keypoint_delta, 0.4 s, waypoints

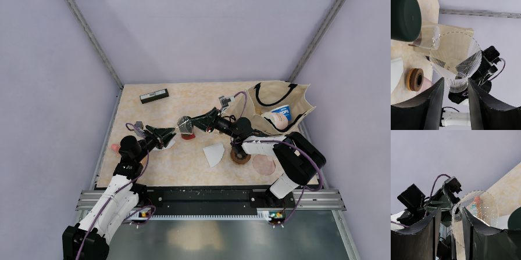R -28 585 387, -88 -31 35, 4 69 73, 29. L -125 632 358, 60 9 80, 4 -100 9, 31. Camera 854, -3 87 50, 100 3 0

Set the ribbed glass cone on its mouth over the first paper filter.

R561499499495505492496513498 L512493500498550497498487500
